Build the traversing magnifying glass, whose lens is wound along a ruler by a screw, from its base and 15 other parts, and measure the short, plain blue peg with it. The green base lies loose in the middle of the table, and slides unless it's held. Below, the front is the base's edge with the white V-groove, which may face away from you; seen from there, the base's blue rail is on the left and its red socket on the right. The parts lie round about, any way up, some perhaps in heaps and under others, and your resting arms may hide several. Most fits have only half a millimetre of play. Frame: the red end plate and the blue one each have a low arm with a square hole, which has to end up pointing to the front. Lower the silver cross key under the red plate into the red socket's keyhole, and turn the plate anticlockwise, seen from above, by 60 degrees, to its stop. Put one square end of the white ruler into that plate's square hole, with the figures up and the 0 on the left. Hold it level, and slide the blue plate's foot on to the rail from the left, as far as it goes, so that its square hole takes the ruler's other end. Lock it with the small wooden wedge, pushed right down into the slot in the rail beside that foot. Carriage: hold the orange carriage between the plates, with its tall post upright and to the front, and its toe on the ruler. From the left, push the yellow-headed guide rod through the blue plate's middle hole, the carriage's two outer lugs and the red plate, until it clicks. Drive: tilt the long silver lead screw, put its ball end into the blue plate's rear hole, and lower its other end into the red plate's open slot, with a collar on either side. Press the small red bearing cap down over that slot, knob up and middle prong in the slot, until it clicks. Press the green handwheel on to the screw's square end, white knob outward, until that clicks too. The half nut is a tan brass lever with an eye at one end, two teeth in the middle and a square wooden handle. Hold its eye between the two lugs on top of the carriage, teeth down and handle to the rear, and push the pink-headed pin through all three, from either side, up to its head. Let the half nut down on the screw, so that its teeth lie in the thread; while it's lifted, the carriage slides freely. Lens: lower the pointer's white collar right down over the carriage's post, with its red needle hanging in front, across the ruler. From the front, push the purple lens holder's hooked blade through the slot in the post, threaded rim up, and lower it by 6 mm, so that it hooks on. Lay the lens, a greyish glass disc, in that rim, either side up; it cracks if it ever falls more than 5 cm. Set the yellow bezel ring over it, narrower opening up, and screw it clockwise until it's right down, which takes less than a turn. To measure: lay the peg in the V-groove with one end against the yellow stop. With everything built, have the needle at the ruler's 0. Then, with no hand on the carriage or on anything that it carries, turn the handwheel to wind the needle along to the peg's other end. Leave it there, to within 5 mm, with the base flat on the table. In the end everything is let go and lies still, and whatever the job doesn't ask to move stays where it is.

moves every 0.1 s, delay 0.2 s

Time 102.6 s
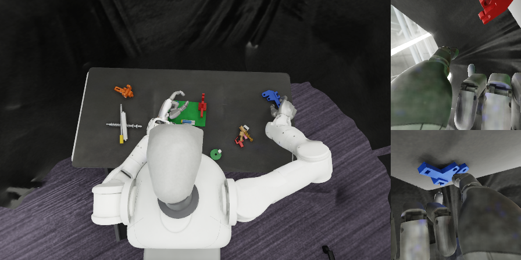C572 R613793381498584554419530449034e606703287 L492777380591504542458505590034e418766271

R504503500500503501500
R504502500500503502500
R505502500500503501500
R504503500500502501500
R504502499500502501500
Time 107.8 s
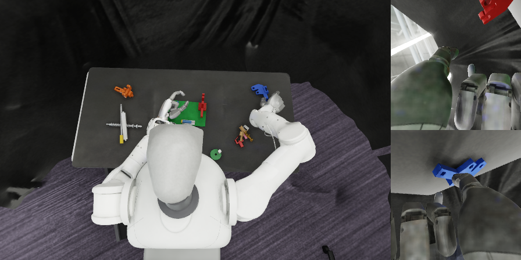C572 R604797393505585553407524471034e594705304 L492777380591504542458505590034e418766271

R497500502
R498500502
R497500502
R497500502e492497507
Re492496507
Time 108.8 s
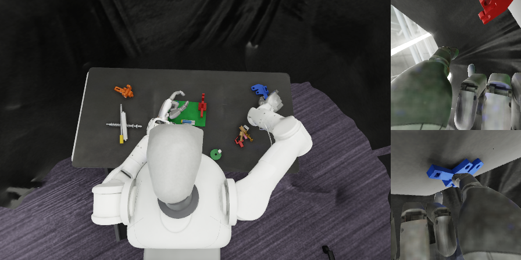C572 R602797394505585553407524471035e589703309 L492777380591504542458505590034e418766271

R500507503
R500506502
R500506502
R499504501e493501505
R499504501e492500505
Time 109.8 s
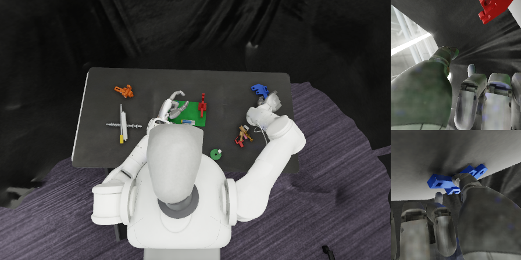C572 R603802396506584554407524473035e585707311 L492777380591504542458505590034e418766271

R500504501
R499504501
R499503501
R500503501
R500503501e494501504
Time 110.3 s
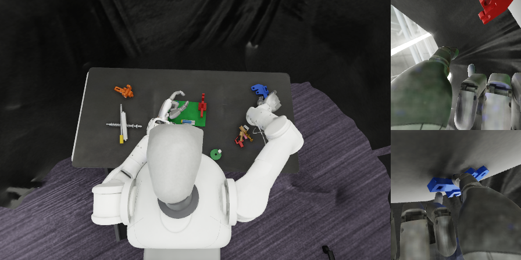C572 R603804397506584554407524473035e584709312 L492777380591504542458505590034e418766271

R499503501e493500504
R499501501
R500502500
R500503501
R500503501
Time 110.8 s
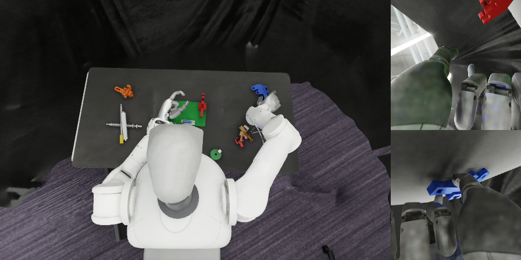C572 R603805398506584554407524473035e583710313 L492777380591504542458505590034e418766271

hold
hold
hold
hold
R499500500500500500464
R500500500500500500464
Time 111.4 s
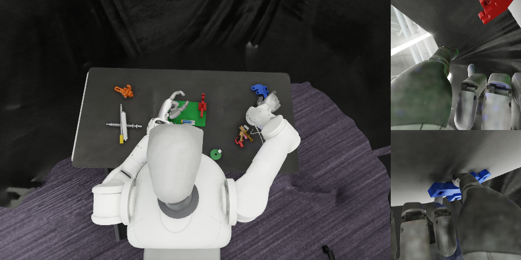C572 R603806398506584554407524473035e582711313 L492777380591504542458505590034e418766271

R500500500500500500487
R500500500500500500487
R500500500500500500487
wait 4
L499497501505504506493
L497494502509507512493
L496492502510508513500
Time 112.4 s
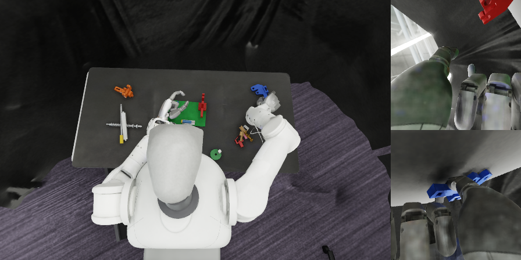C572 R603806398506584554407524473016e582711313 L492777380591505541459503591033e417766272

L497492501510509513500
L496493502510509514500
L496493502510508514500
L496492501510508514500
L496492501510508514500
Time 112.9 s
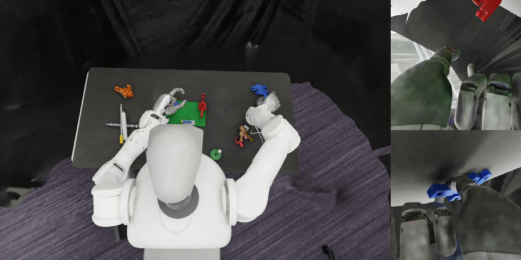C572 R603806398506584554407524473016e582710313 L491774381594520529476476594029e410761278

R500494500 L497494502508507511500
R500488500 L498496501505505507500
R501485501 L499496500505504506500
R501485501 L499496501505504507500e491490509
R501490500 L499498501503503505500e493492507
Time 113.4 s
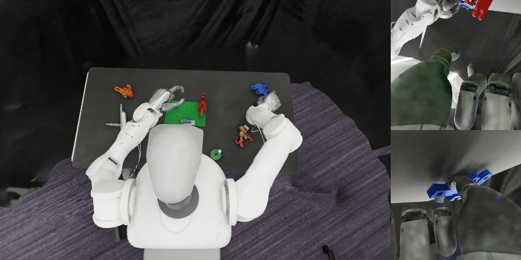C572 R603803398506584554407524472016e583708313 L489771381591534522494459591029e405756284

R495495499500501502490 L498498501502502503500
R489497497500501504490e497491503 L499498500502502503500
R487496497500501505490e497489503 L499498500503502504500
R487496498499500505490 L499498500503503504500
R487496498499501505490 L499498500503503504500
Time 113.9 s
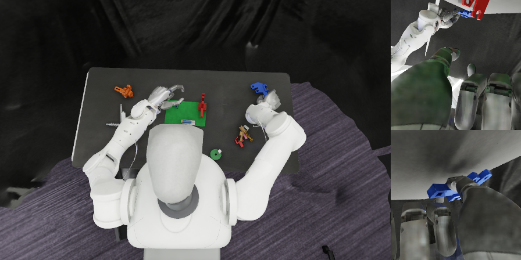C572 R600799397503584553406520474016e584702313 L489770381589540520501454589029e403753287

R487496497499501505490 L499498501503502504500
R487496497499501505490 L499497501503502504500
R493497498500501503490 L499498500502502503500e495493505
R492497498500501503490 L500499500502502502500e495493505
R489497497499501504490 L499498501502502503500
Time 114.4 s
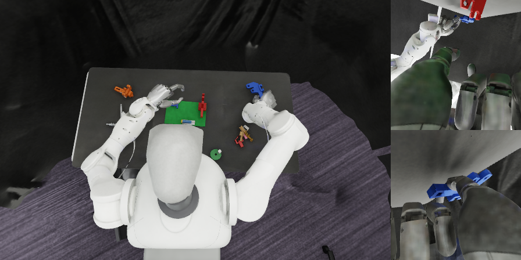C572 R593797396496585552404511475016e584698313 L488769381587546518509449586029e402751288

R487496497499501505490e497491502 L499497501503502504500
R487496497499501505490e497491502 L499497500503502504500
R486496498499500504490 L499498500503503504500
R487497497499501505490 L499498500503503504500
R488497497499501505490 L499498501503502504500
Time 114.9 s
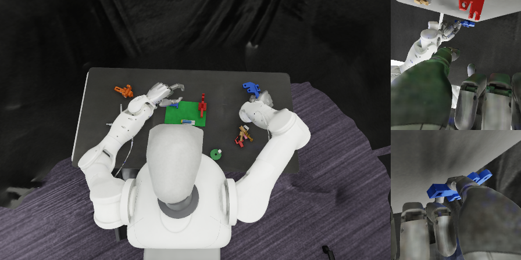C572 R587795395490585551403503476016e584695313 L488768382585550517515446583029e400748291

R493498498500501503490 L500498500502501502500
R492497498500501503490 L499498500502502502500e495492505
R488496497499501504490e497493502 L499498500502503504500e495490507
R487496497499501505490e496492502 L498497501503502504500
R486496498499500505490 L499498500503502504500
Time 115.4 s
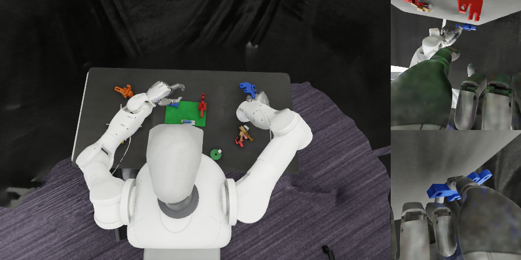C572 R581794393484585551403495478016e585693312 L487767382583554516522443579029e399745293

R487497498499500505490 L499498501503502504500
R487497497500501505490 L499498501503503504500
R487496497499501505490 L499498500503503504500
R492497498 L500498500502501502500e496491505
R492498498500501503490 L500498500501501502500e495490505
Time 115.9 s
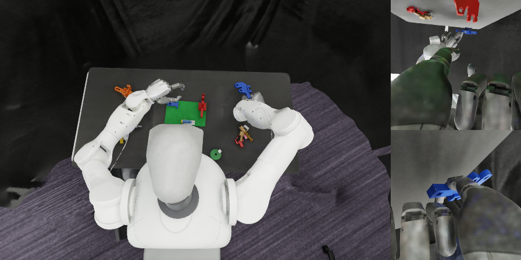C572 R574792392477584550403486479016e585691312 L487766382579559516529441575029e398743295

R489497497500501504490 L498498501502502504500
R488496497499501505490e496493502 L499498501503503504500
R488496497499501505490e495492502 L499498500503503504500
R486496498499500504490 L499498500503503504500
R486497497499501505490 L499498500503502504500
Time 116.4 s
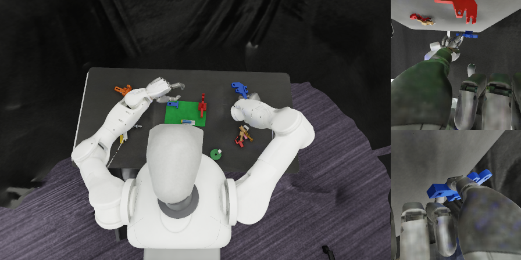C572 R568790391471582549404478482016e585689312 L486765382576563516535439571029e396739297

R486496497499501505490 L499498500503502504500
R492497498 L500498501502502503500e497490505
R492498498500501503490 L500498501502502503500e497489506
R489497497500501505490 L498498501502502503500
R488496497499501505490 L498498500503502503500
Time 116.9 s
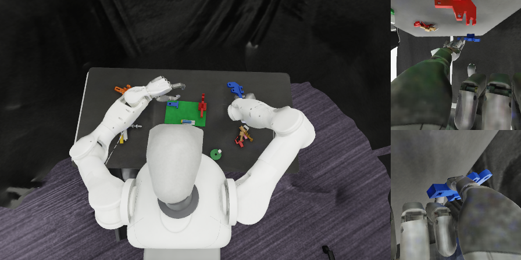C572 R562788389466581548406470483016e585687312 L486765382573567515542438566029e396736299

R487496498499501505490e497495501 L499498500503502504500
R487497497499501505490e496495502 L499497501503502504500
R486497497499500504490 L499497501503503504500e497488506
R487496497499501505490 L499498500503503504500e497487506
R492497498500501503490 L499498501502501502500
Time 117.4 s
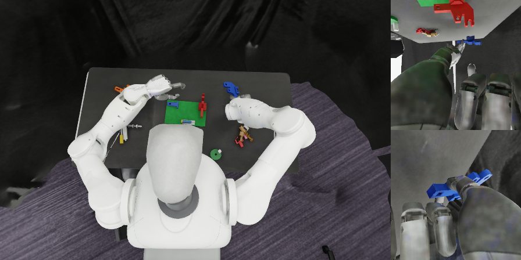C572 R555787388460578548409462485016e585686312 L486764382569571516549438561029e395733300

R492498498500500503490 L500499500501501503500
R488497498499501504490 L499498500502502504500
R487497497499501505490 L499497501503503504500
R487497497499501505490 L499498501503503504500
R487497497499501505490e496495502 L500498500503502504500e498488505
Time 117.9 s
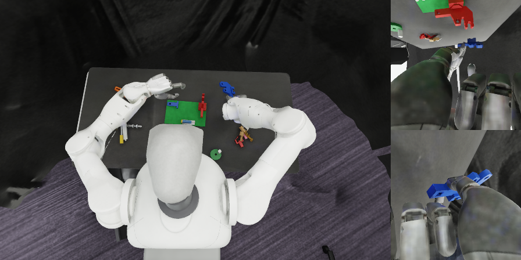C572 R549785387454575548412455487016e585686311 L485763383565574517555439557029e394729302

R487496497499501505490e495494502 L499498500503502504500e497486505
R486495497500500505490 L498497501503502504500
R491498498 L499498500502502502500
R492498498499501503490 L500498500502502502500
R489497497499501504490 L499498501502502503500
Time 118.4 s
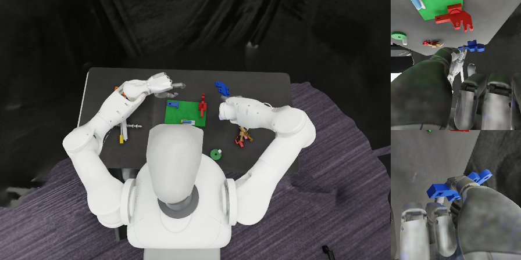C572 R542783386448571548416447489016e585685311 L484762383561577518561440551029e394724304

R488497497499501505490e496495502 L499498500503502504500e499488505
R487497497499501505490e494494503 L499498500503503504500e499486505
R486495497500500504490 L499497501503502504500
R487496497499501505490 L500497501503502504500
R487497497499501505490 L499498501503503504500
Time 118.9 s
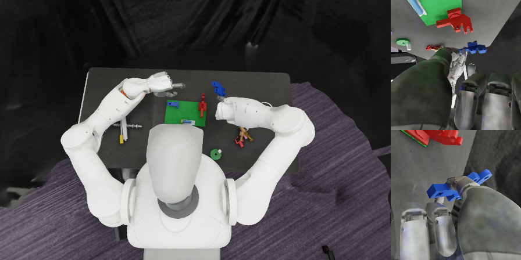C572 R536782384444567548421440491016e584684312 L484761383557580520567441545029e394720306

R491498498499500503490 L500499500502502502500
R492498498500501503490e494495502 L500498500502501502500e500488504
R489497498500501504490e494494503 L499498500502502504500e500485505
R486496497499500505490 L499497501503502504500
R486496497499501505490 L499498501503503504500
